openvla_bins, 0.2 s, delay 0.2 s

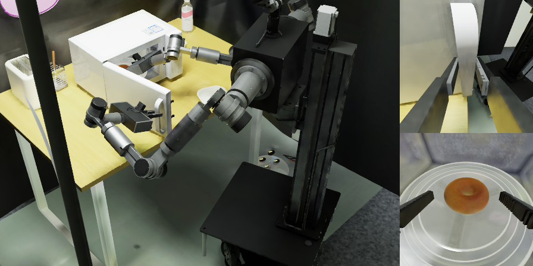R -332 -298 2379, -71 7 70, 57 -52 64, 92. L -165 -76 2027, 68 -12 72, 68 48 -56, 21. Base. Head -8 42. Camera 1377, 0 -77 -63

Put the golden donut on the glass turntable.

157 146 104 129 115 116 255 128 128 128 128 128 128 0 128 128 128 128 128
